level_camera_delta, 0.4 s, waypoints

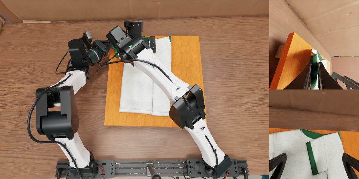R 1 715 462, 26 68 69, 96 -26 -11, 97. L -141 748 482, 58 33 74, 43 -90 7, 11. Camera 888, -4 94 33, 100 4 0

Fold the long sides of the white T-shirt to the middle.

R558454465480493510501 L500500500500500500489
